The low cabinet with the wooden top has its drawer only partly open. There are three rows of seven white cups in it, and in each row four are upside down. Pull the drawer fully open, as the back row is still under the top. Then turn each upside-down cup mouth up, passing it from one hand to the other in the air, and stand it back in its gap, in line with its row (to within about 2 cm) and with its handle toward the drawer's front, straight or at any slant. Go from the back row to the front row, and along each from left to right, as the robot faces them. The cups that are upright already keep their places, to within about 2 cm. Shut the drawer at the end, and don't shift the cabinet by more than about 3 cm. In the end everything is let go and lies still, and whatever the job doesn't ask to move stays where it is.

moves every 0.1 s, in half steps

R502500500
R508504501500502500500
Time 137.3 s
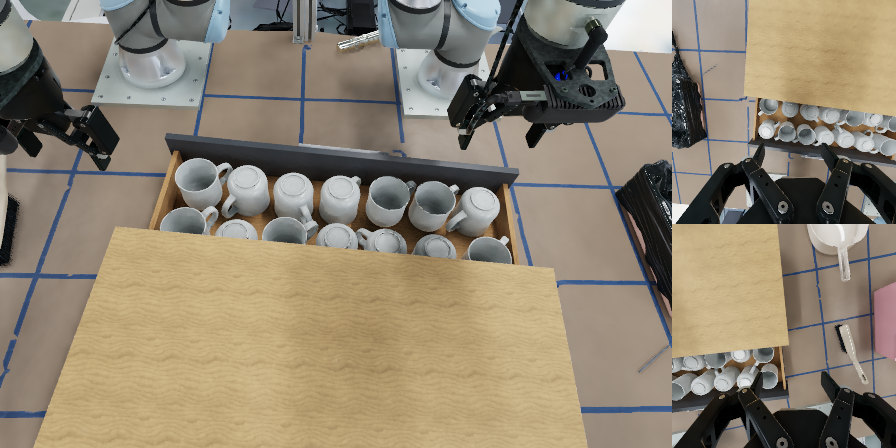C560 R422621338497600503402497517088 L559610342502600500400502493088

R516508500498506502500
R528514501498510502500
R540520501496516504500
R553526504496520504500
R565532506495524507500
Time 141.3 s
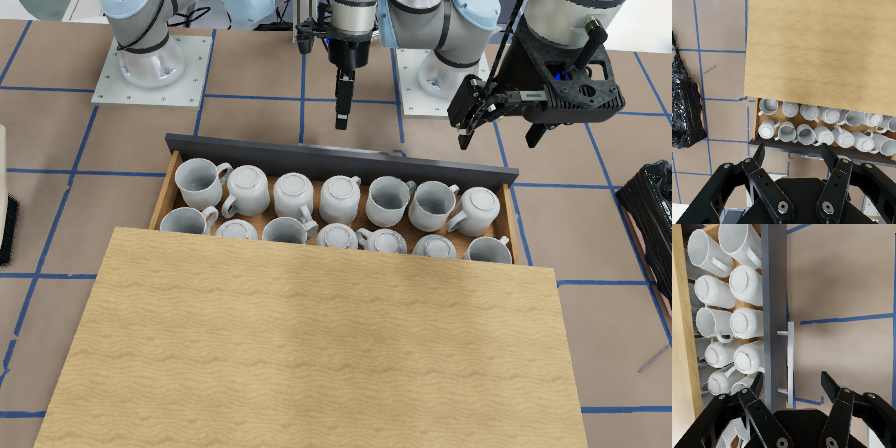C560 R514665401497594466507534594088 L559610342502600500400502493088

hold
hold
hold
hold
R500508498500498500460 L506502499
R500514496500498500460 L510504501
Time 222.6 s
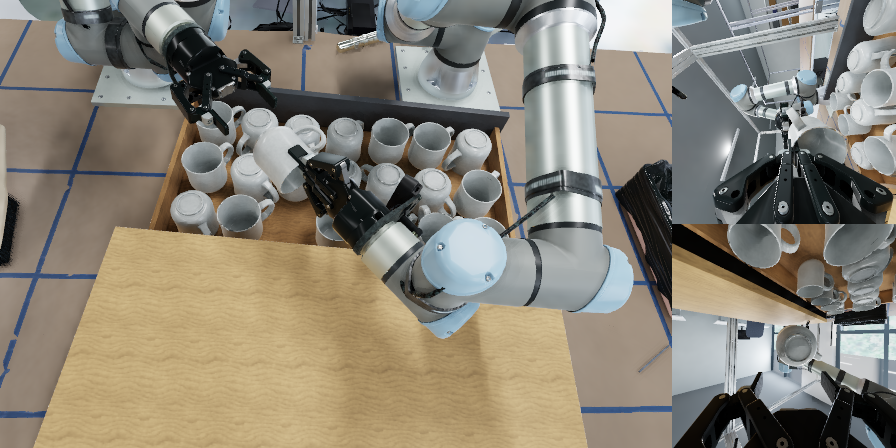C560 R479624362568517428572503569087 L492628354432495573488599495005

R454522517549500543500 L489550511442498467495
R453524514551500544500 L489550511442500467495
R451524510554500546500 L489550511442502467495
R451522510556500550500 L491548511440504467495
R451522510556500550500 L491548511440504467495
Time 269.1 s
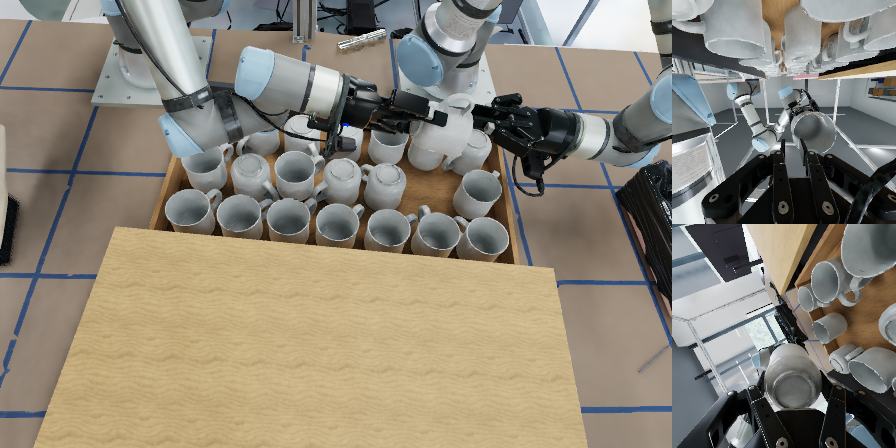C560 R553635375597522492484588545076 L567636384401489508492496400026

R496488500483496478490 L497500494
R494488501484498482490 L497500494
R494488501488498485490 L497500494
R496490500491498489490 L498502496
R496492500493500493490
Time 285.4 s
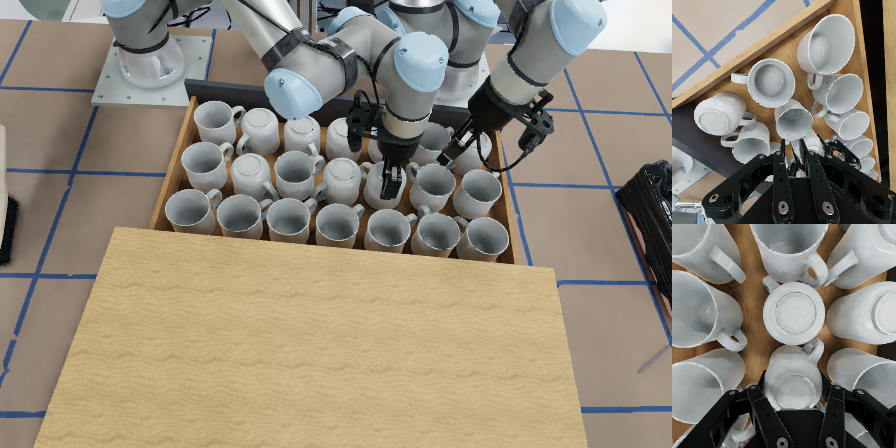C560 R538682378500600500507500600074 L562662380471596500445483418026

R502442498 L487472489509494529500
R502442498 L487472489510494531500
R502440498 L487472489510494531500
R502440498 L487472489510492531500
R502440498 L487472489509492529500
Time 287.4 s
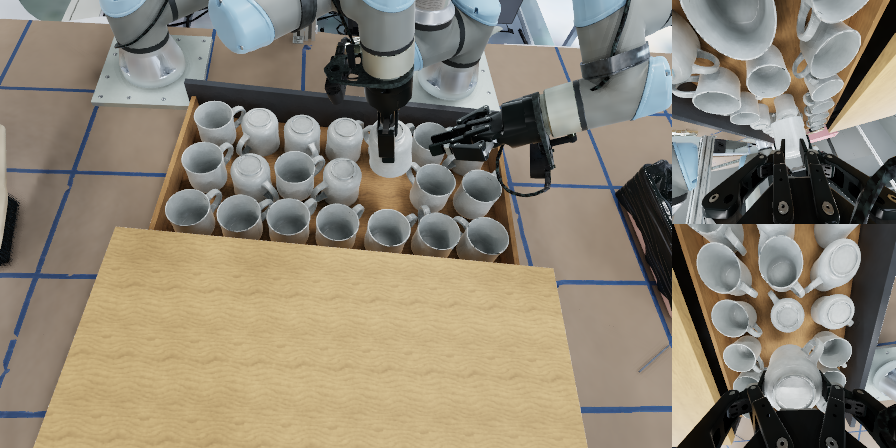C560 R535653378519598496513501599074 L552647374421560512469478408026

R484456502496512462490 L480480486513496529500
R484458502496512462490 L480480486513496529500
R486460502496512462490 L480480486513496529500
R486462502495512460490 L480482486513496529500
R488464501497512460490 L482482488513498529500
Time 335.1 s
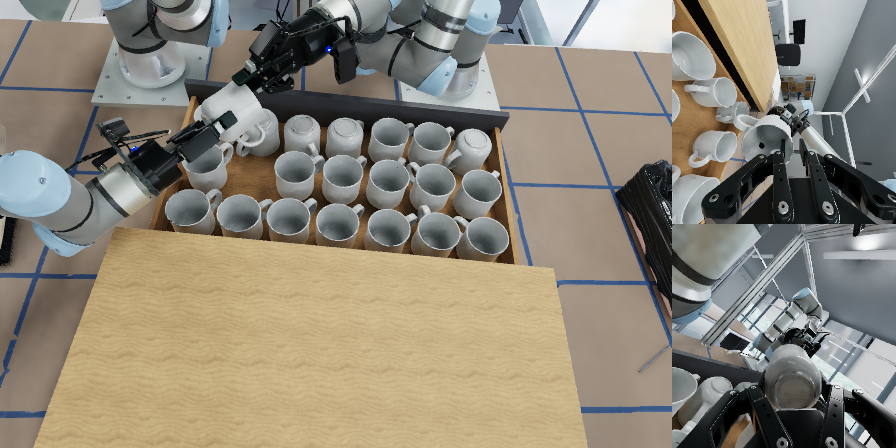C560 R466636379573483566543436436074 L469627382426517435488401489026

L480506482
L484504488
L491502491
L495502495
L496502496500500500474
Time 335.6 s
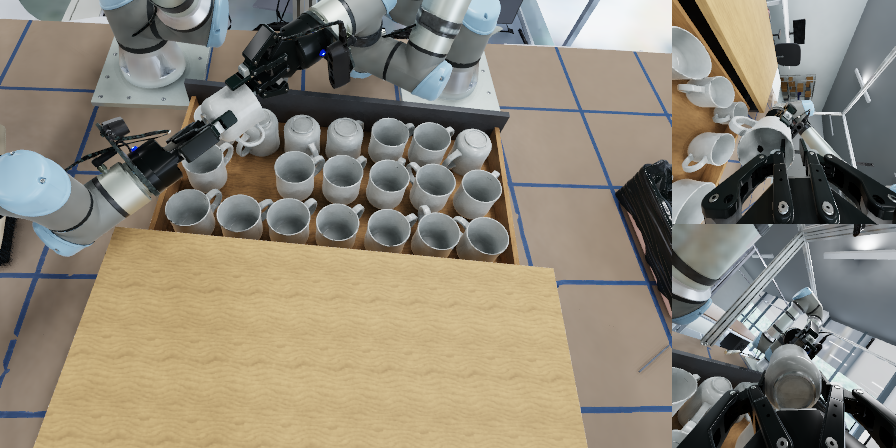C560 R466636379573483566543436436074 L467627380426517435488401489026

L498502496500500500474
L498502498500500500474
hold
L500500500500500500487
L500498500498498500491
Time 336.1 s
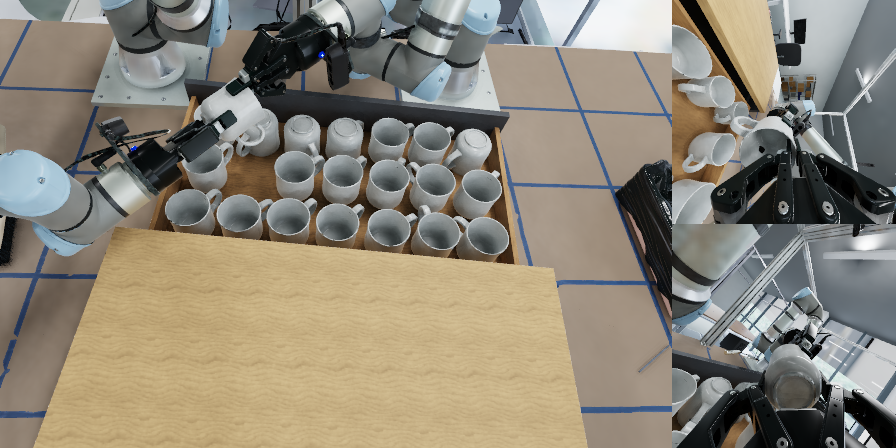C560 R466636379573483566543436436074 L466628380426517435488401488009

R500502500500500500514 L500498500498500500491
R500502500500500500514 L500498500498500500491
R491502493500500500514 L506500503
R482504484500500500514 L515504508
R475506477500498500512 L515514504502500500491
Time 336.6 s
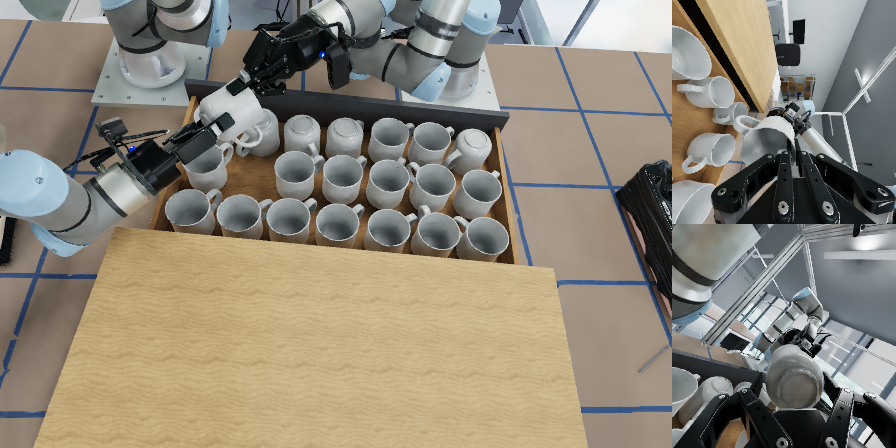C560 R466636379573483566543436436088 L467628380426516435488401489008

R468508471 L514528500
R466510470496500500500 L509536495513498494492
R464512468490502499500 L505542489523498491492
R462512470476504499500 L503546488537494486492
R459514473461506496500 L502546486546492483492
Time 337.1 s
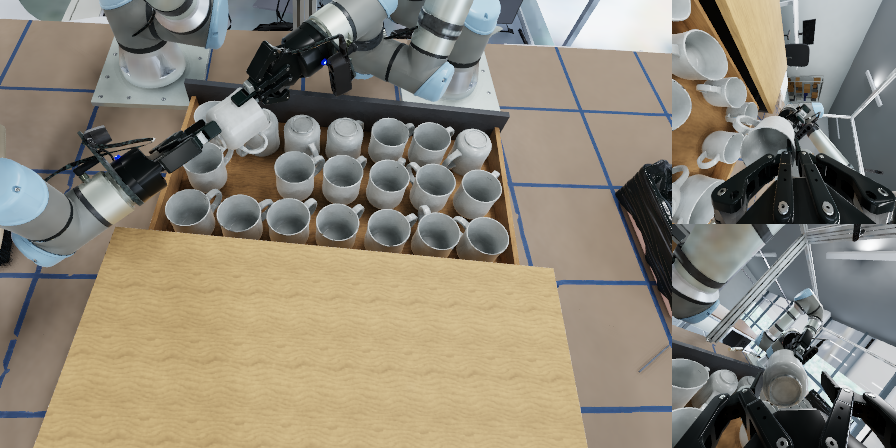C560 R461637375573485566543434438087 L468633379427523436485403482008

R457512479449506496500 L502544484554490480492
R456508483441504495500 L500544486558488477492
R456508487435502494500 L501542488560486477492
R459508491433500494500 L501540490561484475492
R461506494431498494500 L503536492561482475492
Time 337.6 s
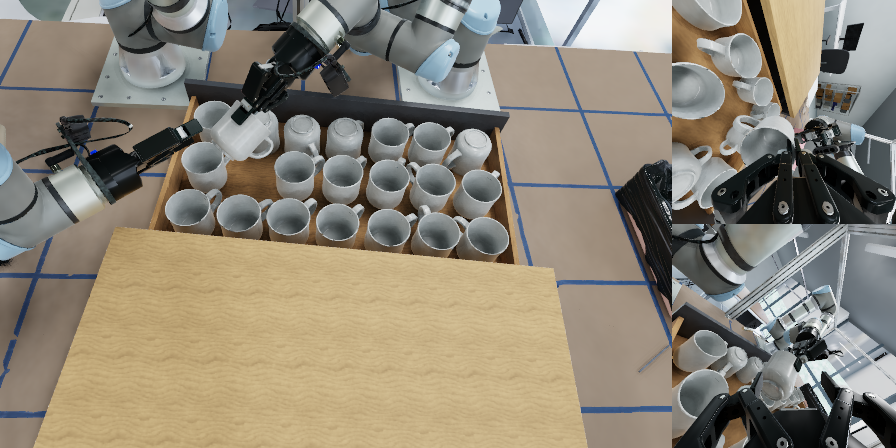C560 R454638372575504567539417461087 L468641376436551443476416451008

R461506496431496494500 L503532492559480473492
R466506498431494494500 L503528494559478471492
R466506500431492494500 L504526496557478471492
R470506500433490494500 L504524496557476469492
R472506499433488494500 L504522498555474469492
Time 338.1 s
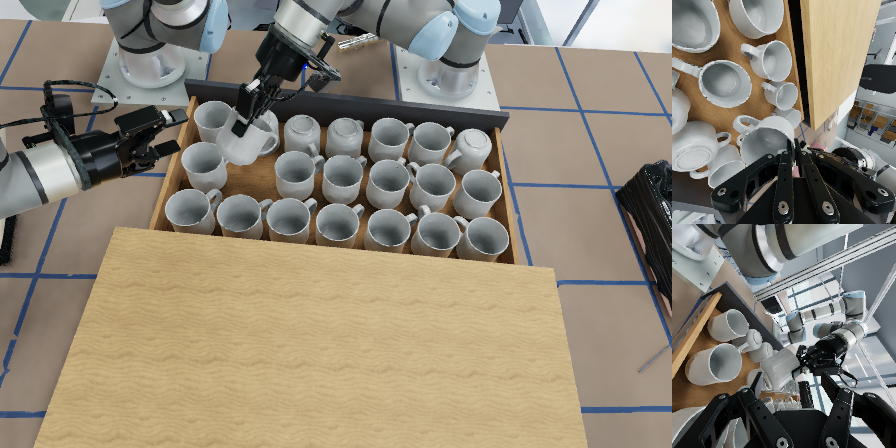C560 R449639372573523564537408491087 L468646375449574455472437427008

R474504501433486496500 L506520497555472467492
R476504501433482496500 L506518497553472468492
R476504501433480498500 L506518499552470466492
R478504501433478498500 L504516500550470464492
R480504498435476498500 L504514500548470462492
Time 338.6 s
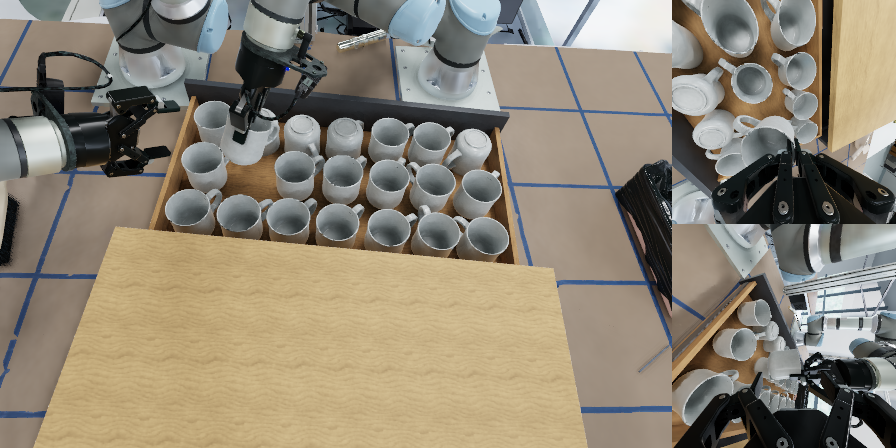C560 R445639372568545558534411530087 L468649374471592475477468408008

R482506498436474499500 L504514500548468462492
R482506498437472499500 L504512500544468461492
R484506500438470501500 L506510499542468461492
R486504500438468503500 L504510500534474466492
R486504500440466503500 L504508500529478470492
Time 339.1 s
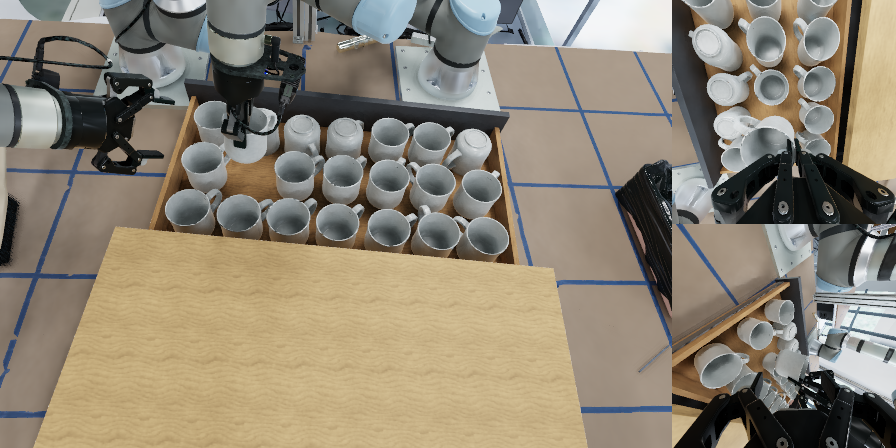C560 R442640372560563549527426562087 L469651374493600494489493401008

R488504499440464505500 L502508500520486480492
R488504499442462507500 L502508500513490488492
R488504499442460507500 L502508498505494493492
R488504497445460508500 L502508498
R490504497447458510500 L500508498
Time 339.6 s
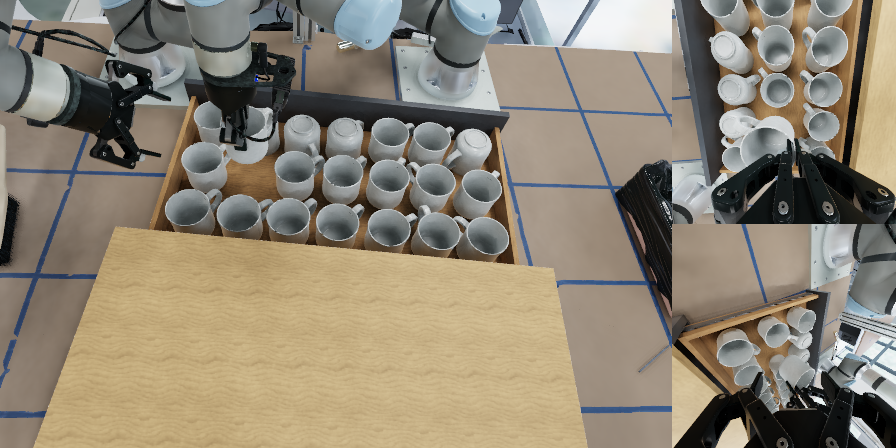C560 R441640372549578538515450585087 L469653374500600500494500400008

R490504497449458510500 L500506498
R492502499461466509500 L500504498
R492502499463466510500 L500506498
R492502499463464510500 L500506498
R494504499469470510500 L500506498
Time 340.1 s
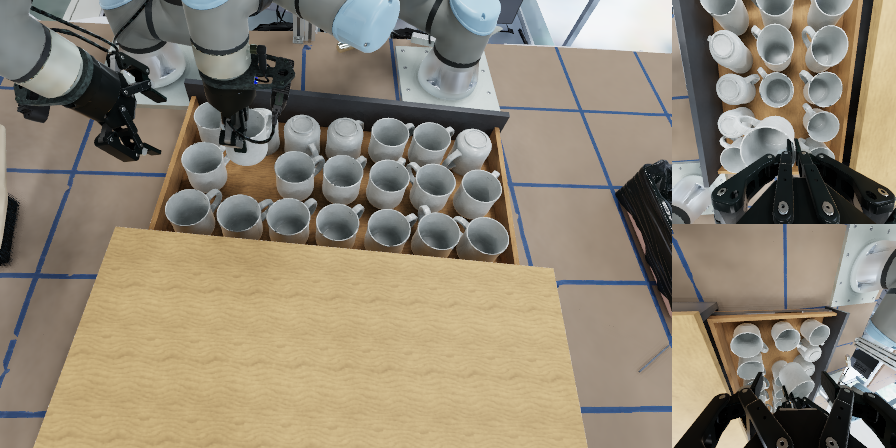C560 R439641371540587529501468595087 L469653373500600500494500400008

R492504499467468512500 L502506498
R492504499467464512500 L502506498
R494502499473470511500 L502506500
R492502499471468511500 L502506500
R492502499471466513500 L502508498
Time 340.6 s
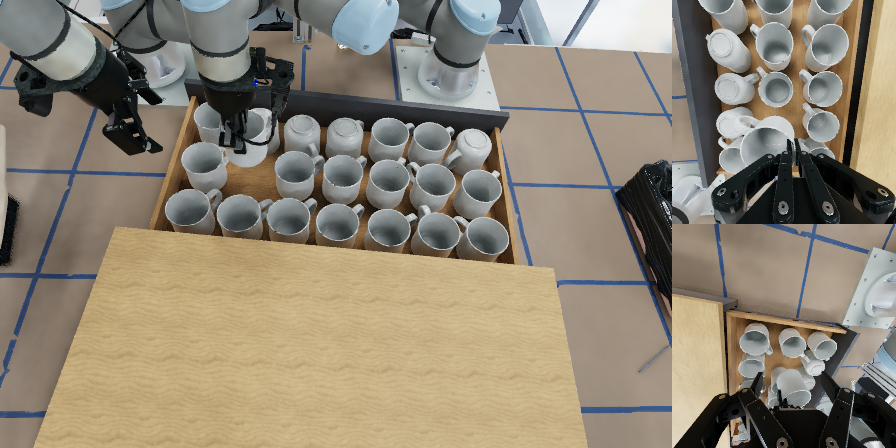C560 R438641371529594519484485598087 L469654373500600500494500400008

R494502499475472511500 L502506498
R494502499479474511500 L502506498
R494502499483478510500 L502506498
R494502499489484507500 L502506500
R496502500493490505500 L502504500
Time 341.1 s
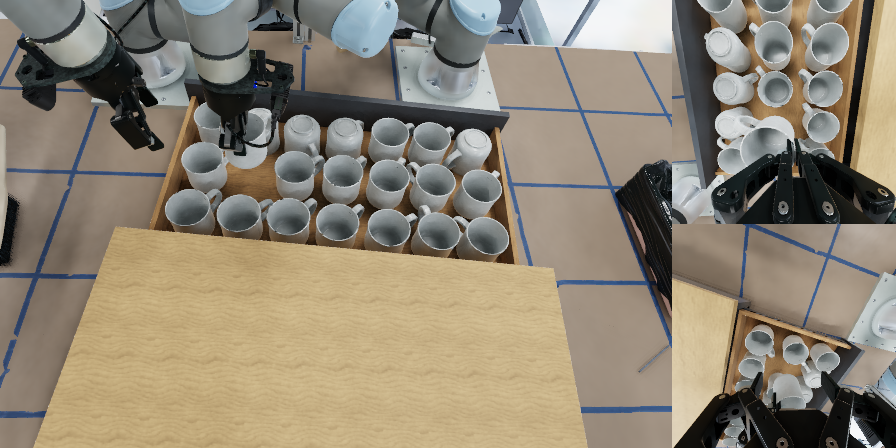C560 R437641371523597512473494596087 L469655373500600500494500400008

R496502500496494502500 L502504500
hold
hold
hold
hold
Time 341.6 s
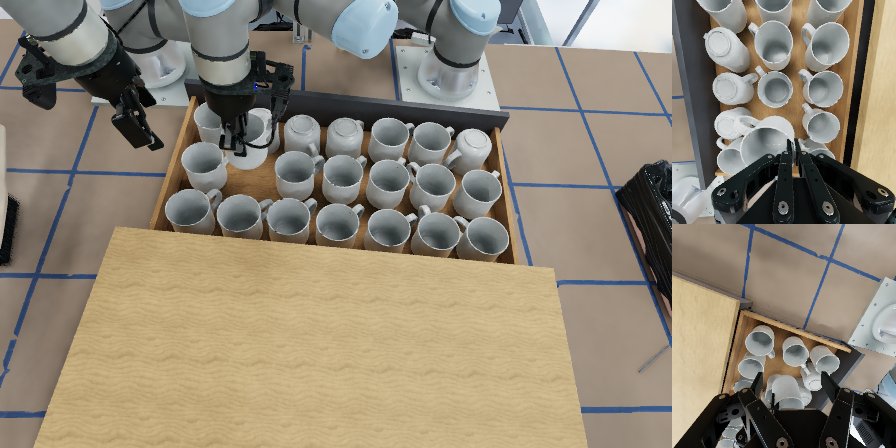C560 R437641371521597511470495595087 L469655373500600500494500400008

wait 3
L500510504508500501492
L501522506516500500492
L499532506514500500492
L498538504512500501492
L498544502506500501492
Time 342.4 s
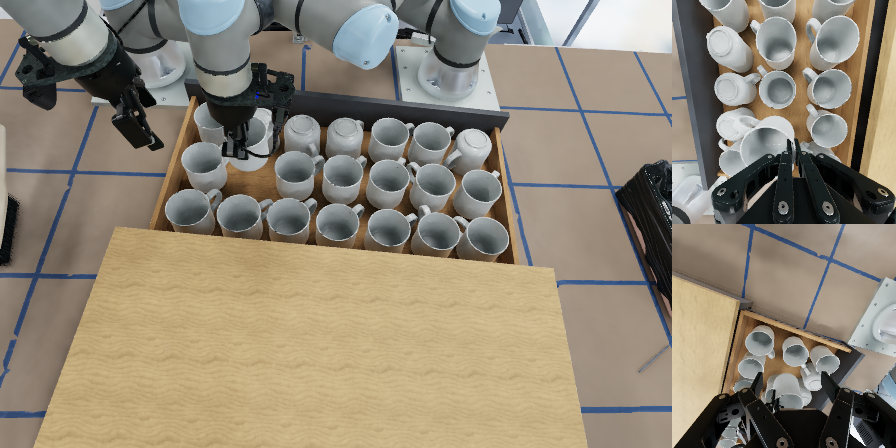C560 R437641371521597511470495595087 L469658373500600505494505400008

L498546500
L500548500
L500550500
L500550500
L498550500
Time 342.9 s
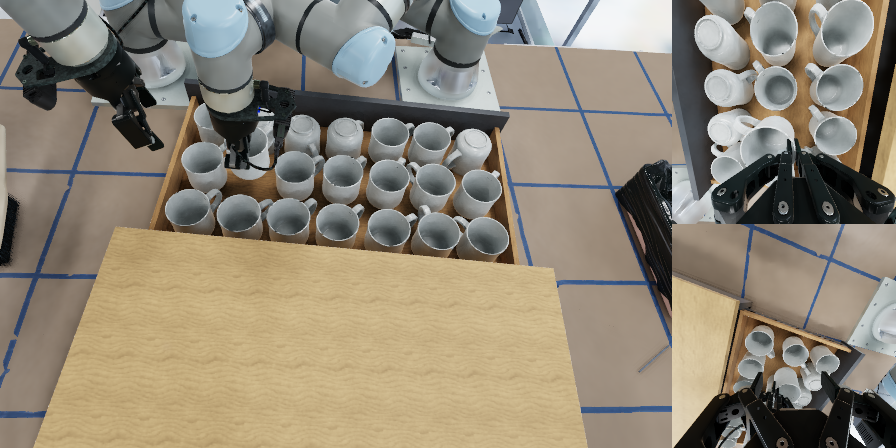C560 R437641371521597511471495595087 L469666373500600506494506400008

L498550500
L498550500
L500548502
L500546502
L500546502
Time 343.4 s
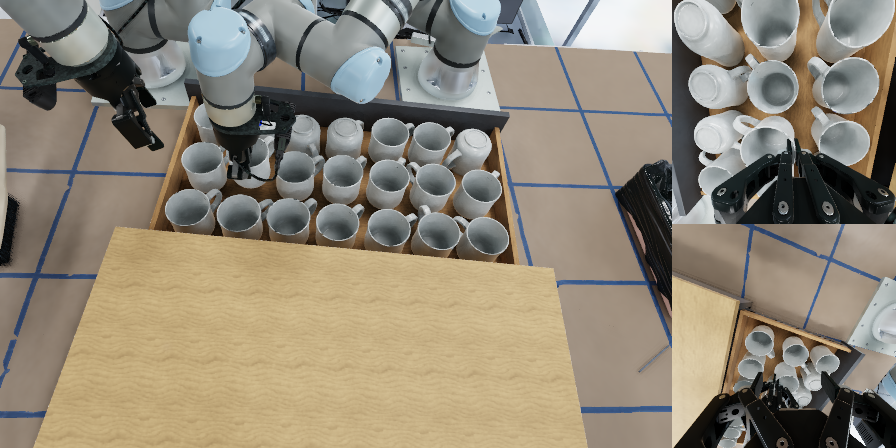C560 R437641371521597511471495595087 L469673373500600506494506400008

L500540500
L498536500
L498530500
L498524500
L498516500
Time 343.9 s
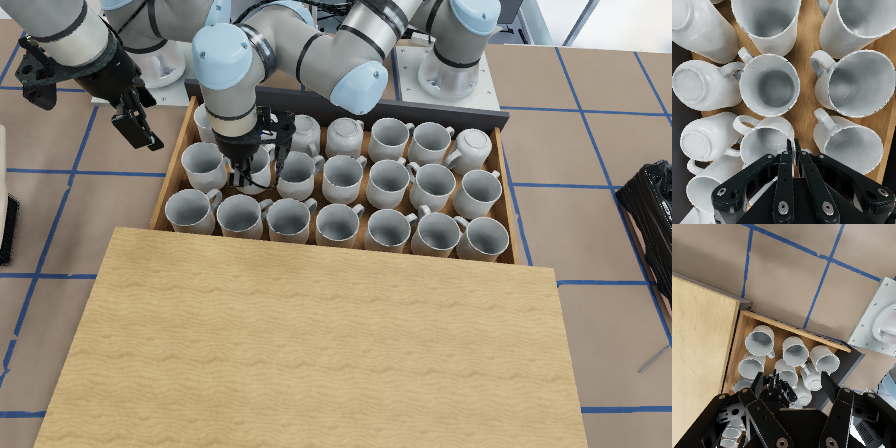C560 R437641371521597511471495595087 L469678373500600506494506400008

L500510500
L500506500500500500514
L500504502500500500510
L500500500500500500510
L500496500500500500510
